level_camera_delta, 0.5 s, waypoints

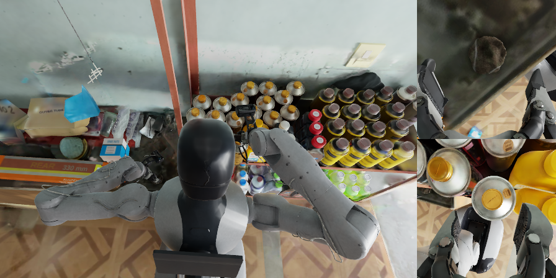R 142 820 460, -20 80 56, 97 10 20, 68. L -297 1234 443, 25 94 23, 67 0 -74, 99. Camera 1331, 0 88 47, 100 -1 0

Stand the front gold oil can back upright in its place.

done
